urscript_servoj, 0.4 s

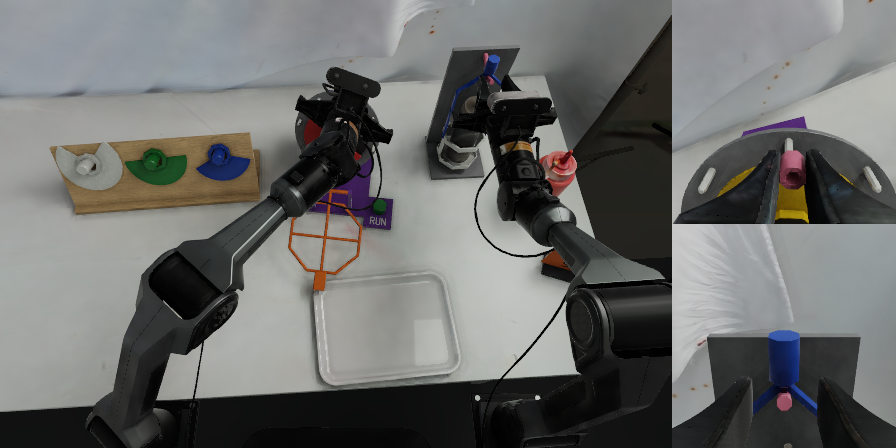R joints 6 101 -56 3 -38 -3, 518 -278 274, 100 2 -3, 2 -100 0, 34. L joints -42 128 -114 46 37 -45, 524 -37 222, 84 -14 -52, -29 -93 -21, 13. Camera -5 -8 871, 42 0 -91, -2 -100 -1
servoj([0.1002, 1.7655, -0.9773, 0.0598, -0.6626, -0.0528]) # right
rq_move(168) # right
servoj([-0.7291, 2.2370, -1.9872, 0.8021, 0.6485, -0.7843]) # left
rq_move(222) # left

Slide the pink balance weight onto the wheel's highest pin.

rq_move(169) # right
servoj([-0.7184, 2.2625, -2.0131, 0.7928, 0.6474, -0.7712]) # left
rq_move(239) # left
